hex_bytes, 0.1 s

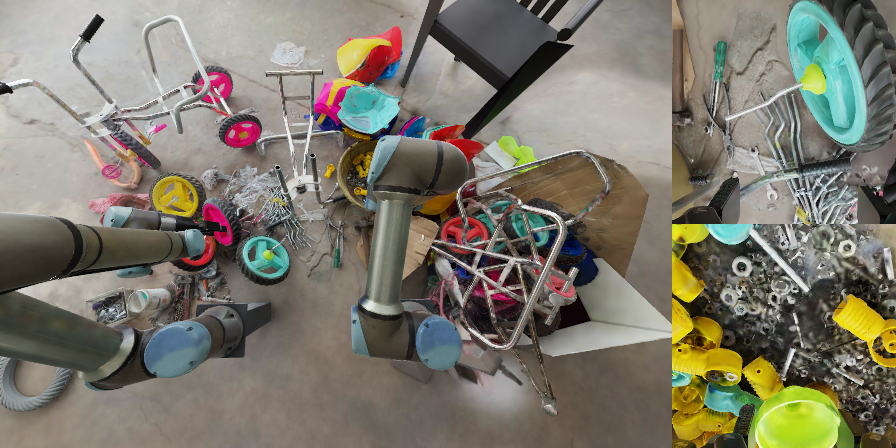R 197 1117 516, 7 93 35, -92 20 -35, 49. L -443 899 185, 49 87 7, -86 50 -12, 70. Camera 1290, 1 97 23, 100 -1 0

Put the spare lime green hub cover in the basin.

85382091383B80A886E5A7E16C68A785D7F9803334
